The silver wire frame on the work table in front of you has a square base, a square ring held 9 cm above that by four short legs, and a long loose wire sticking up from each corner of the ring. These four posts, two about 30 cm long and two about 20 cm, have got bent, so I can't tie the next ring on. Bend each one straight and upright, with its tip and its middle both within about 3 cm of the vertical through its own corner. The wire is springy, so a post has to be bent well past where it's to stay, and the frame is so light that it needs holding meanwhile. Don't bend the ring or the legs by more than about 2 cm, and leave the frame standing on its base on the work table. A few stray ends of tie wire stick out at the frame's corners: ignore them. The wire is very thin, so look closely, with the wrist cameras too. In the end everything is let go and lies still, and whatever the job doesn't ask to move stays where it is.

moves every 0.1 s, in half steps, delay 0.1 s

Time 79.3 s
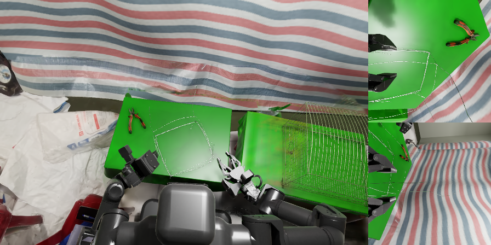C564 R547778340446506584584499554044e629728254 L460805349529568568578442525044e411773234

hold
hold
hold
hold
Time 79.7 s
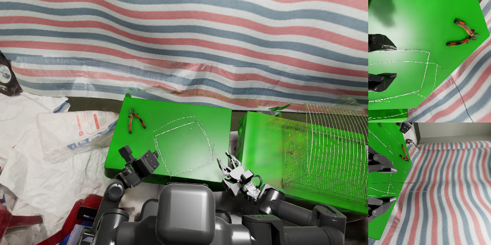C564 R547778340446506584584499554044e629728254 L460805348529568568578442525044e411773234

hold
hold
hold
hold
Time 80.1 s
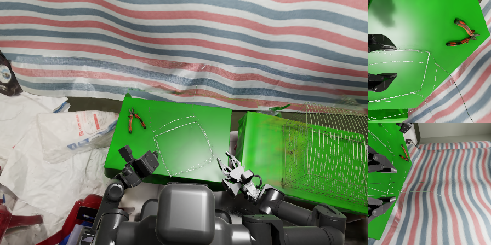C564 R547778340446506584584499554044e629728254 L460805348529568568578442525044e411773234

done
